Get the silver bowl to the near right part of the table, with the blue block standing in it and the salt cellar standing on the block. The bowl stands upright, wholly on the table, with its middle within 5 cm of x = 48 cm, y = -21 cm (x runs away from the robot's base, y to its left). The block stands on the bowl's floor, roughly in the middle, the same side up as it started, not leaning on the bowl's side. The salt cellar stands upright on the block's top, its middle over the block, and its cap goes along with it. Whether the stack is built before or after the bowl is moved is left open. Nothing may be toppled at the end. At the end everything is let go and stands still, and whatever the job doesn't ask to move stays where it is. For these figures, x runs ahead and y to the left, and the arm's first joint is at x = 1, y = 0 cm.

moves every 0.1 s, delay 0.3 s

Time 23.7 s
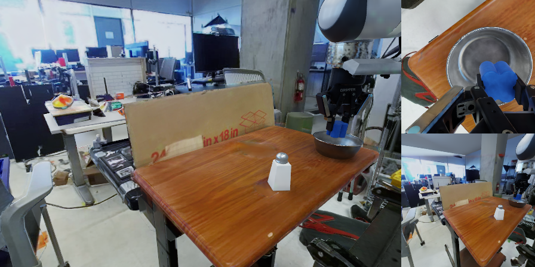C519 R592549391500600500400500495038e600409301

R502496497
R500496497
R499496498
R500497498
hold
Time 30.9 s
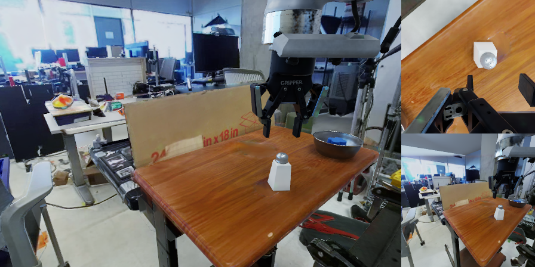C519 R539540353498600500400498496059e597402282

R506503492499501496500
R506503492499501496500
R506503492500501497500
R505502493500501497500
R504501495
R503500498
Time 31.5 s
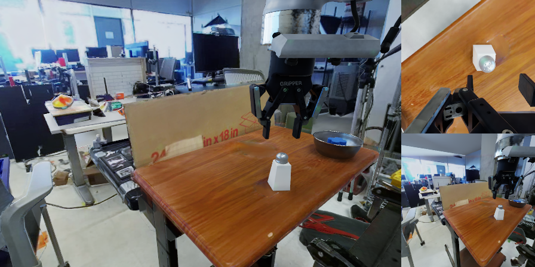C519 R540540352499600500400499496059e597402282

R502499500
R502498501
R501499501
hold
hold
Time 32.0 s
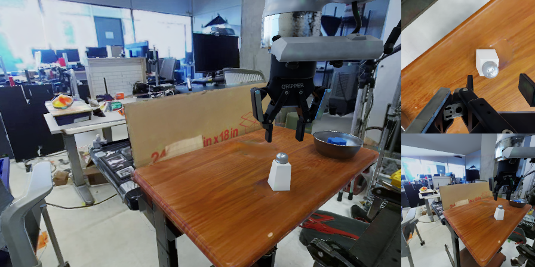C519 R540541351501600500400501497059e596402282

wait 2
R498514501500501500500
R497528502500503500500
R497537502
R495542503
R494541503
R493536503
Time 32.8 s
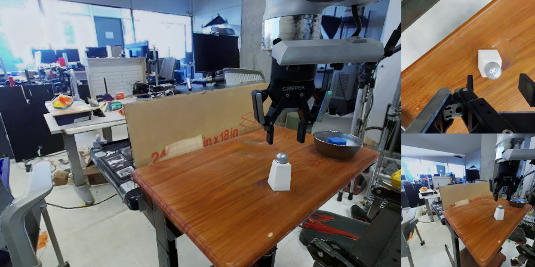C519 R541544351502600500400502498059e594403283

R493530505
R493524506
R493518507500500503500
R493514508500499503500
R492511508500499503460
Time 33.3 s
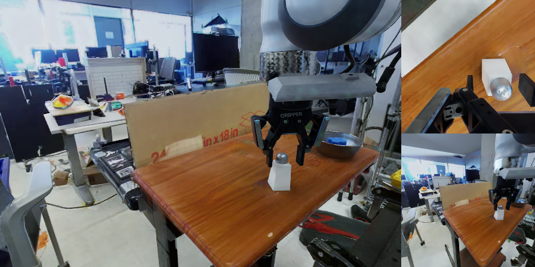C519 R542555349504600500400504500059e588407286

R492509508500499503460
R492508508500499503460
R492507508500499503460
R493507508500500503463
R495504507500500503469e497504505
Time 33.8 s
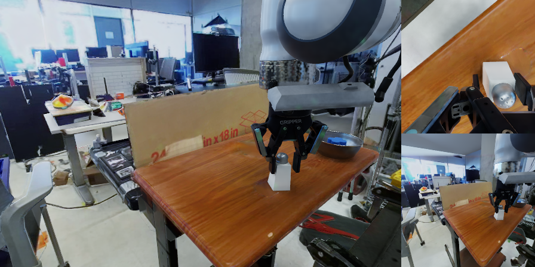C519 R542557349504600500400504500037e586408287

R495504507500500503469
R496504506500499502469
R495504505
R495504505
R495504504
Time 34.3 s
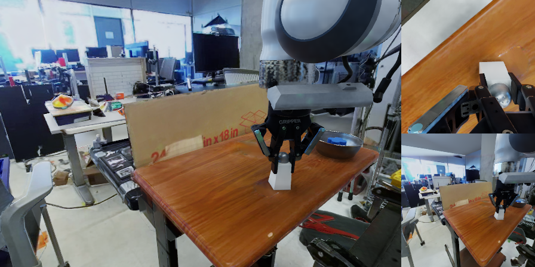C519 R541557350502600500400502500030e586408287

R495504504
R498498502
R502492499
R505482499
R506472500
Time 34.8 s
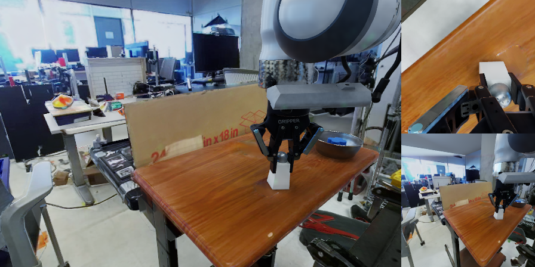C519 R541557351501600500400501499030e586408287

R517464508
R529459514
R540463519
R546469521
R549476521
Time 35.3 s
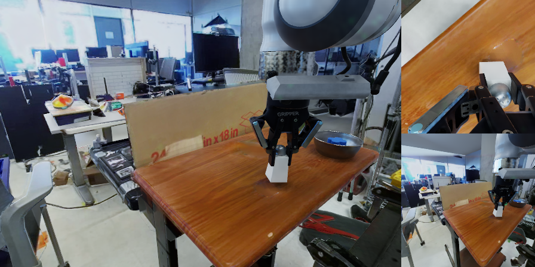C519 R541551354500600501400500500030e589406287

R538484510
R537488509
R537489510
R542489515
R535490510
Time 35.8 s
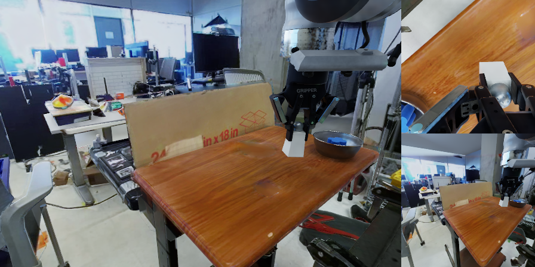C519 R554544365499600501400499501030e597403287

R536489512
R536489514
R539488518
R531489513
R531489515
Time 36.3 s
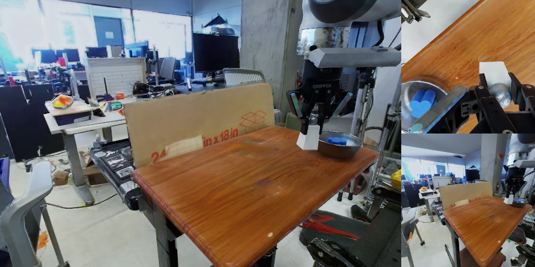C519 R566544372500600502400500500030e599403289

R532490516
R536490520
R528492515
R527494516
R524497515
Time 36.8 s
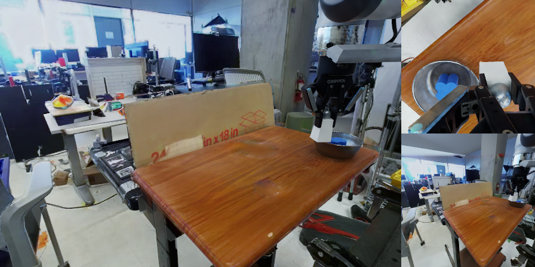C519 R578542380501600502400501499030e602403291

R524499515
R523500514
R518500510
R514502508
R511502506
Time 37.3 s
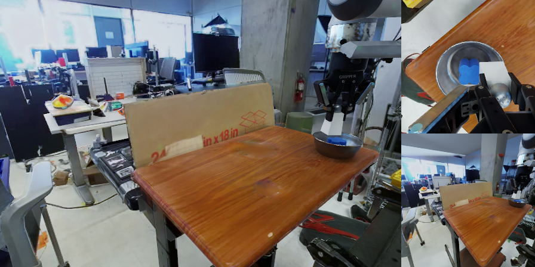C519 R588540387500600502400500499030e604404293

R510503505
R510502505
R509502504
R507503503
R506505502
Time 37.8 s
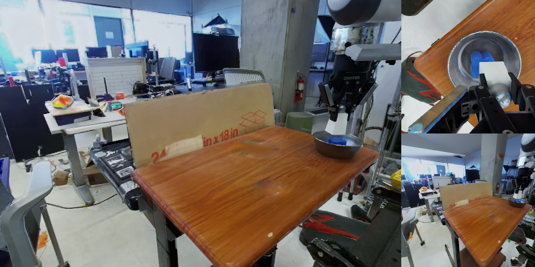C519 R592542390500600502400500499030e603405296

R504504501
R503502500
hold
hold
R501498500
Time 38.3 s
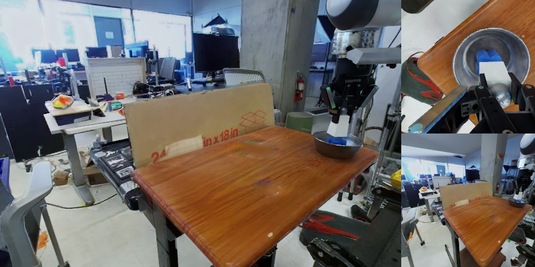C519 R594544391501600501400501499030e602406297

R501498500
R501498499
R501498498
R501499498
hold
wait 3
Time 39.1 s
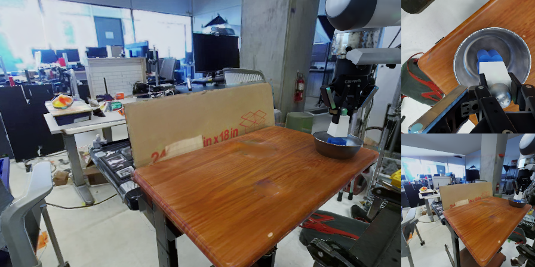C519 R594544391501600500400501499030e602406298

R499502499
R498504498
R498505498
R498506498
R498506498
R498505499
R498505499500500500527
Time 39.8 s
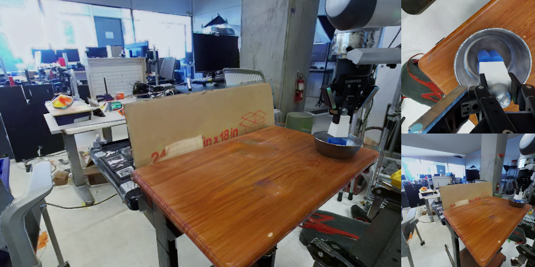C519 R594544391501600500400501499030e602406298

R498504499500500500527
R498503500501500500527
R498502500501500500521
R499502501501500500512
hold
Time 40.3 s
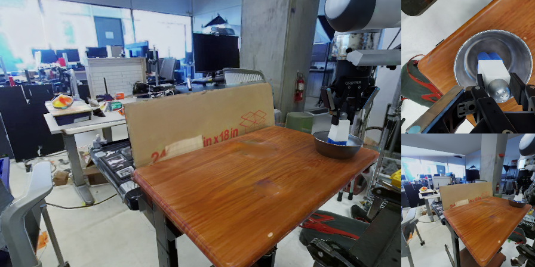C519 R594545390501600499400501499046e602407298

hold
hold
hold
hold
hold
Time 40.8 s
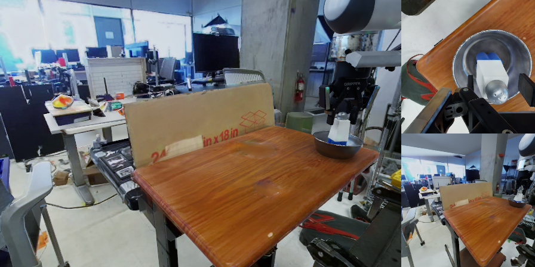C519 R594545390501600500400501499058e601407298

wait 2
R501492496
R501485493
R501466493
R502448492
R505432487499500499530
R507422483498501499530
R509432480498501499528
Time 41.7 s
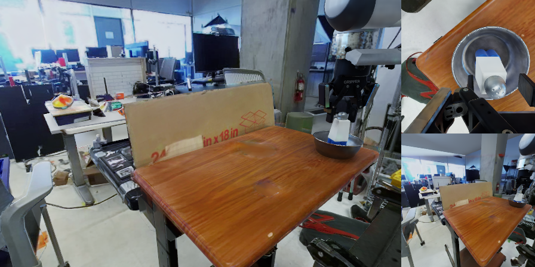C519 R594541391500600501400500499058e604405295

R510446480499501499519
R510468482499501499509
R508485484
R506495487498501498500
R506499489498501497500
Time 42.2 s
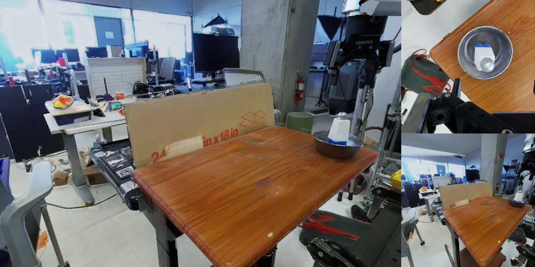C519 R595519389499600502400499499088e614399285

R505498491498501497500
R504497493498501498500
R502496495
R502496498
R501498499
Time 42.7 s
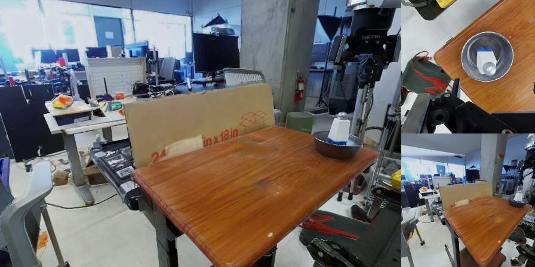C519 R596519386500600500400500499088e616398282

hold
hold
hold
hold
hold
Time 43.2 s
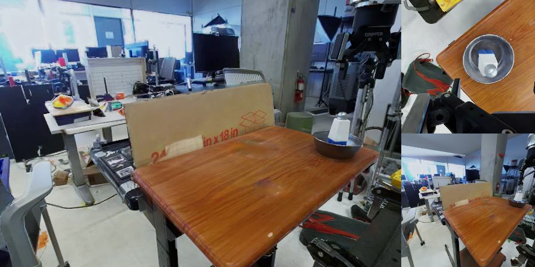C519 R596518386500600500400500500088e617397281

hold
hold
hold
hold
hold
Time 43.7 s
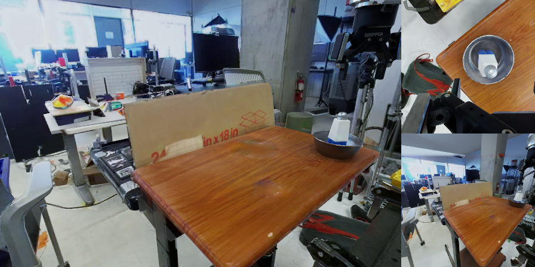C519 R596518386500600499400500500088e617397281

hold
hold
hold
hold
hold
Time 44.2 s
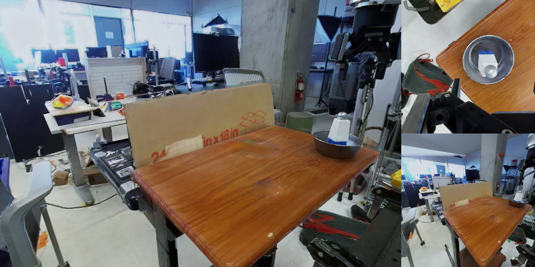C519 R596518386500600499400500500088e617397281

done
